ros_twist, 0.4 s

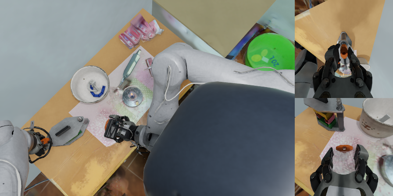R 373 56 121, 84 31 -44, 34 -94 0, 68. L 515 247 209, 0 0 -100, 93 -36 0, 21. Camera 198 25 1087, 12 -16 -98, -80 -59 0

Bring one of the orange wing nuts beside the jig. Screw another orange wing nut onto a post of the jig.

right_twist: {linear: {x: -0.083, y: -0.036, z: 0.057}, angular: {x: 0.00, y: -0.01, z: 0.05}}
right_gripper: {position: 0.068}
left_twist: {linear: {x: 0.002, y: -0.001, z: -0.007}, angular: {x: 0.01, y: -0.02, z: -0.75}}
left_gripper: {position: 0.000}
